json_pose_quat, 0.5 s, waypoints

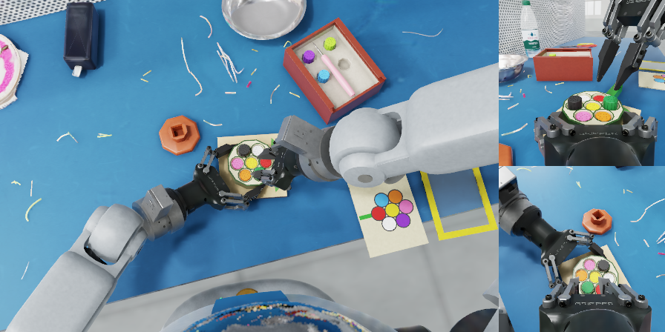R 335 -46 85, 23 45 -86, 89 -46 0, 30. L 359 -45 21, 41 -85 -33, -90 -44 0, 90. Camera 80 2 1021, 27 -4 -96, -13 -99 0
{"right": {"position": [0.335, -0.046, 0.085], "rotation": [0.136, -0.825, -0.501, -0.223], "gripper": 0.030}, "left": {"position": [0.359, -0.045, 0.021], "rotation": [0.307, 0.691, -0.432, 0.491], "gripper": 0.090}}

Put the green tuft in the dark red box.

{"right": {"position": [0.330, -0.054, 0.074], "rotation": [0.153, -0.782, -0.568, -0.207], "gripper": 0.031}, "left": {"position": [0.359, -0.044, 0.019], "rotation": [0.306, 0.693, -0.432, 0.488], "gripper": 0.049}}
